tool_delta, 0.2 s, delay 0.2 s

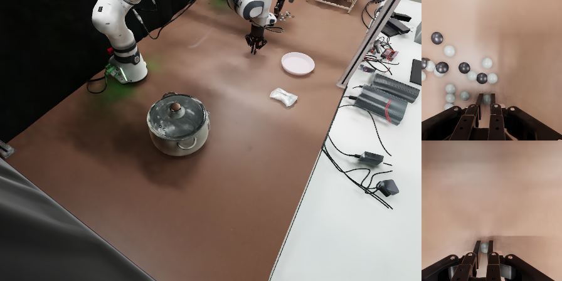R 261 842 1180, 1 100 0, 84 -1 -55, 15. L 458 842 1568, 0 100 0, -50 0 -87, 15. Camera 855, 0 84 54, 100 0 0

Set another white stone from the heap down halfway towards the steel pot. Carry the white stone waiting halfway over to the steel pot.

R481498464501500500485 L500515458500500500485
